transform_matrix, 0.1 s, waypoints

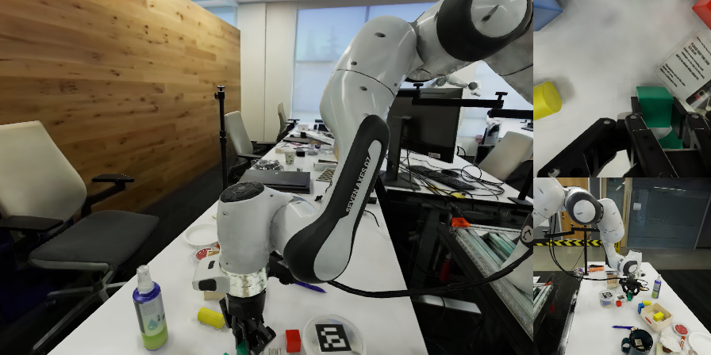R 584 223 26, 0 0 -100, -87 49 0, 30. Camera 451 578 523, 25 -91 -33, -96 -26 1
matrix: -0.485 -0.874 -0.001 0.584 -0.874 0.485 -0.003 0.223 0.003 -0.001 -1.000 0.026; gripper: 0.030

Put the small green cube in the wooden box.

matrix: -0.491 -0.871 0.001 0.578 -0.871 0.491 -0.005 0.222 0.004 -0.003 -1.000 0.041; gripper: 0.000
